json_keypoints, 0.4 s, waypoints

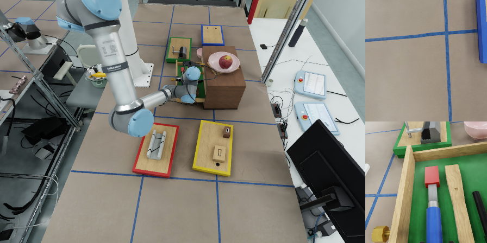R 386 -157 99, -17 62 -77, 98 7 -17, 33. L 458 829 232, -5 10 -99, -7 -99 -10, 88. Camera 415 -1131 1006, -2 57 -82, 100 5 1
{"right": {"points": [406.2, -230.9, 191.3, 359.4, -158.7, 103.5, 411.9, -155.1, 94.7]}, "left": {"points": [463.6, 817.0, 350.9, 453.9, 775.9, 226.4, 461.7, 882.7, 237.0]}}

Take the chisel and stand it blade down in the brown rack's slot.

{"right": {"points": [402.9, -222.8, 181.8, 355.8, -150.7, 94.1, 407.9, -147.0, 85.2]}}
